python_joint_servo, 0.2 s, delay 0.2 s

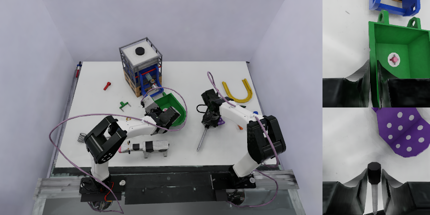R joints 19 95 57 -42 12 45, 283 -222 48, 26 -15 -95, -46 -89 1, 22. L joints -54 106 64 -19 -53 -78, 338 52 80, 82 24 -52, 46 -81 35, 10. Camera -169 60 981, 52 -3 -86, -3 -100 2
right.servo_j([0.335, 1.655, 1.001, -0.729, 0.214, 0.792])
right.gripper.move(0.022)
left.servo_j([-0.939, 1.842, 1.114, -0.325, -0.919, -1.364])
left.gripper.move(0.010)

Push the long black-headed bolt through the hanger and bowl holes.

right.servo_j([0.382, 1.742, 1.057, -0.650, 0.166, 0.686])
right.gripper.move(0.000)
left.gripper.move(0.000)
